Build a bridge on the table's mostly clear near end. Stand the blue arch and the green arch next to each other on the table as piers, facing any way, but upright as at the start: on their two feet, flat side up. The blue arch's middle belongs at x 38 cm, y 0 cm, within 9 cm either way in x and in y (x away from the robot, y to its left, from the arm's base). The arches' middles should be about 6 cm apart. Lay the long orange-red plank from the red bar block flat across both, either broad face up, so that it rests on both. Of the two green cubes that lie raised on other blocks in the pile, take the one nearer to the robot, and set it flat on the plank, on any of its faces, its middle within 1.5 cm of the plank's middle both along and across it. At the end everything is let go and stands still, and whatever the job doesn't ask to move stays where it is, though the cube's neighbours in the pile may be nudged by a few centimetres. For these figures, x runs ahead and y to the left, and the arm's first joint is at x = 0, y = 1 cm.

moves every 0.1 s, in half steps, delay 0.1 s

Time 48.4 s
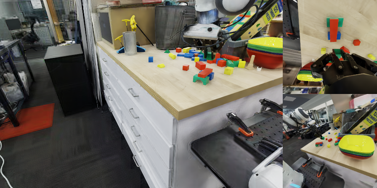C529 R571557424526592529427499568029e614427331

R454514414
R483514449
R500508473501504496490
R505500491501504496490
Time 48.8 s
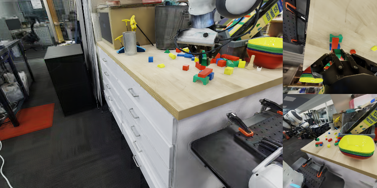C529 R564559413526592530425499566029e615427327

R506496495
R505494497
R505494497
R505494497
R504494499
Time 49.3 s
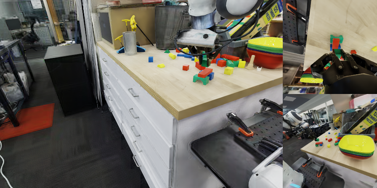C529 R565559413526592530425500567029e615427327

R504494501
R503494503
R503494505
R501496504
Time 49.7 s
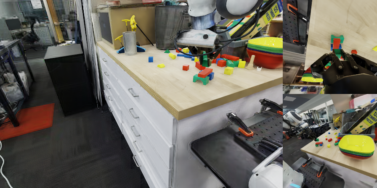C529 R565559412527591530426500567029e615427326

R501498504
hold
hold
hold
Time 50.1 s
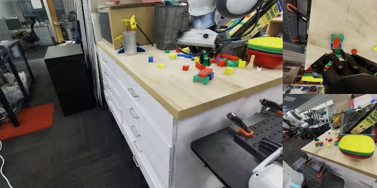C529 R565558413528591530426500568029e615427326

R498512501
R498520499
R498528499
R498532499
R498534501
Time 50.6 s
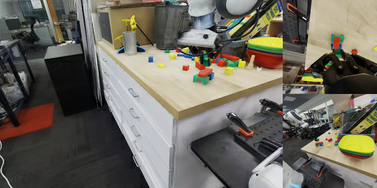C529 R566559412528591530427501568029e614427327

R495534503
R494534507
R492532506
R490530507
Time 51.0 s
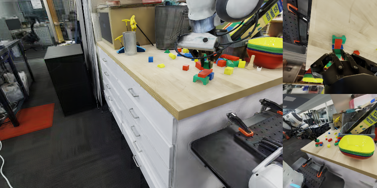C529 R566562412530591529427502568029e613427328

R490524505
R488520505
R488516507
R490516507
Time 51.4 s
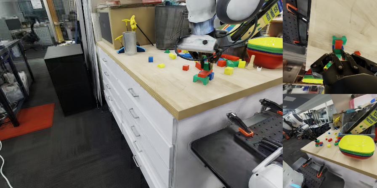C529 R566563412530591529427502568029e612427330

R490516507
R493514504
R495512503
R498506501
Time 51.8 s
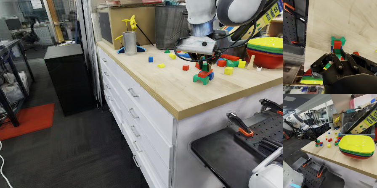C529 R565565413528591530426500567029e612427331

hold
hold
hold
R502498501500500500531
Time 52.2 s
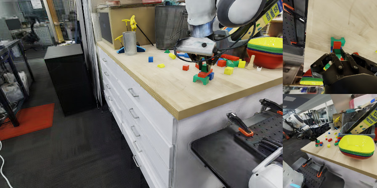C529 R565565413527591530426500567029e611427332

R502498501500500500531
R502498501500500500531
R500498500500500500523
R500498500500500500514
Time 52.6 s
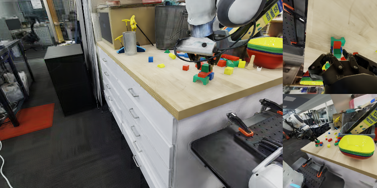C529 R565565413527591530426500567055e611427332

R501498498500500500505
R501498498
R501498498
R499498498
R499498498
R499498498
R499498498
R499498498
R494480492500500500527
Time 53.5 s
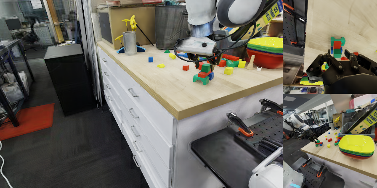C529 R565565413527591530426500567060e612427331

R489462486500500500527
R481434478500500500525
R480410469499500498515
R480390463499500496506
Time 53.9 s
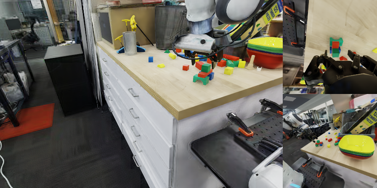C529 R562560411526592530426499567088e614428327

R477378456
R487408465
R500444473
R509476482
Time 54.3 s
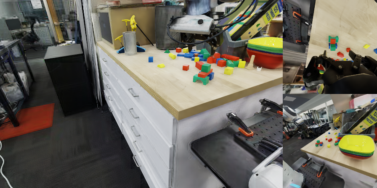C529 R557545408526591533426497567088e619428318

R512496487493502496500
R512502487493502496500
R512502487493502496500
R509500490495502496500
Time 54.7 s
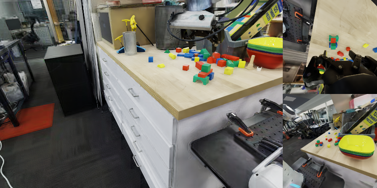C529 R558545407527591531426499567088e621428317

R504498495
R501496498
R498496499
R498496501
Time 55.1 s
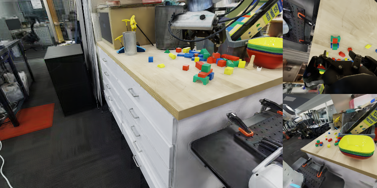C529 R559545406528591530426501568088e621428317

R498496501
hold
hold
hold
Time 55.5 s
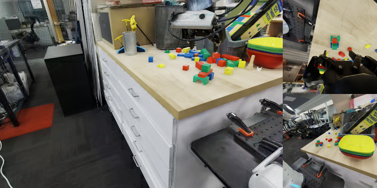C529 R559544406528591530426500568088e621428317

hold
hold
hold
hold
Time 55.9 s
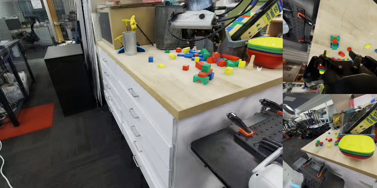C529 R559544406528591530426500567088e621428316

hold
hold
hold
hold
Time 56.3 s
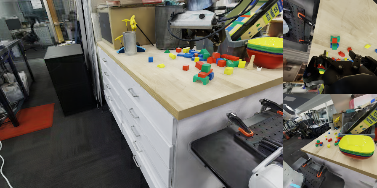C529 R559544406528591530426500567088e621428316

hold
hold
hold
hold
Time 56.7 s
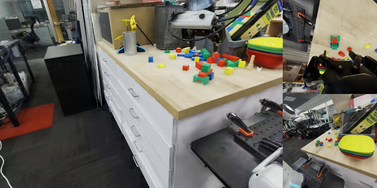C529 R559544406528591530426500568088e621428316

done
